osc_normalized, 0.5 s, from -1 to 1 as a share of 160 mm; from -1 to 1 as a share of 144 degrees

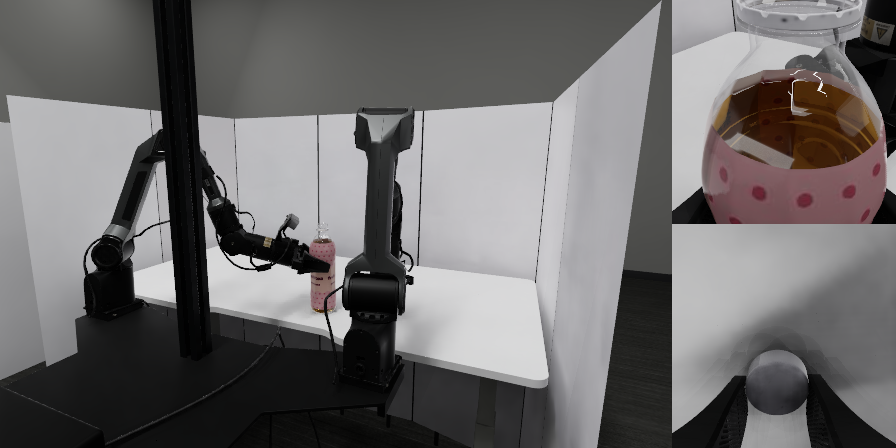R 262 -244 22, 1 0 -100, 81 -59 1, 29. L 266 -82 122, 50 -82 -28, -86 -52 0, 62. Camera -559 -497 389, 89 41 -18, 42 -91 0

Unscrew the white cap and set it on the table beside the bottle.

[0.001, 0.003, 0.000, 0.000, 0.001, 0.000, 0.69, 0.000, 0.000, 0.000, 0.000, 0.000, 0.000, 0.10]
